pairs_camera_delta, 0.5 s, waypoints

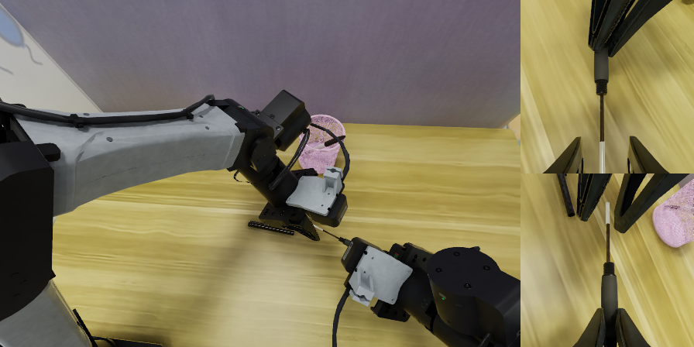R 165 126 457, -37 -26 89, 42 -90 -9, 9. L 95 90 486, 63 67 39, -51 74 -44, 30. Camera 550, -6 -50 -86

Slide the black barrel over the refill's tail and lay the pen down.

R: position x=+1 y=+2 z=+1 rotation rx=-0.7 ry=+0.4 rz=+0.1 grip=-6 | L: position x=-45 y=-7 z=+13 rotation rx=+0.2 ry=-1.7 rz=-5.7 grip=+6
